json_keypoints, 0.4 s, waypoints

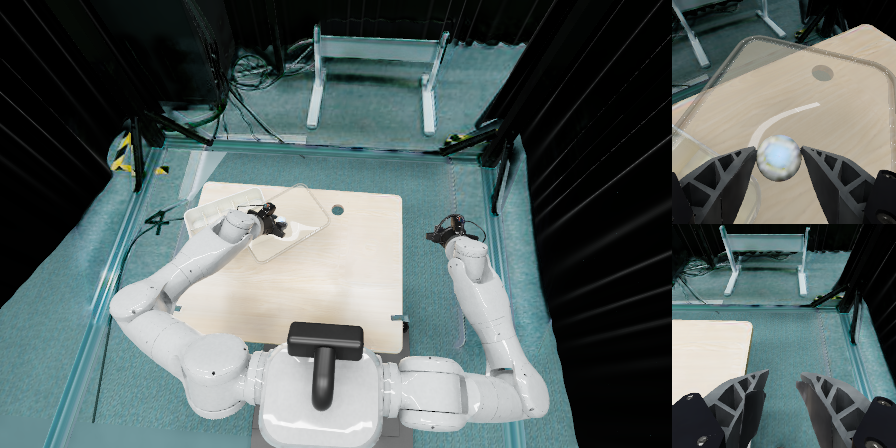R 486 -334 224, 71 0 -70, 0 -100 0, 29. L 522 207 120, 54 -35 -77, -53 -84 1, 37. Camera -27 -16 1273, 43 2 -90, 8 -100 1
{"right": {"points": [400.8, -334.2, 308.5, 486.0, -309.4, 224.1, 486.0, -358.7, 223.9]}, "left": {"points": [458.0, 248.2, 212.9, 507.0, 182.8, 120.6, 537.4, 230.8, 120.2]}}

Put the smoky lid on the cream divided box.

{"right": {"points": [400.7, -334.3, 308.4, 485.9, -309.3, 223.9, 485.8, -359.1, 223.8]}, "left": {"points": [467.8, 411.8, 215.3, 518.8, 352.8, 123.5, 532.1, 367.8, 123.5]}}
